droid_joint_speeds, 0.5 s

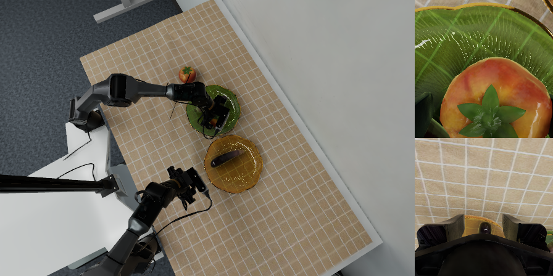R joints 36 81 -49 -14 45 38, 264 -153 123, 35 5 -94, -12 99 1, 55. L joints -24 137 -116 -9 52 37, 496 39 41, 26 -23 -94, -83 -55 -9, 94. Camera 312 -214 942, 11 21 -97, 88 -47 0

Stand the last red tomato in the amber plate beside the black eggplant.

[0.00, 0.00, 0.00, 0.00, 0.00, 0.00, 0.45, 0.13, -0.26, 0.10, -0.12, 0.21, 0.12, 0.06]
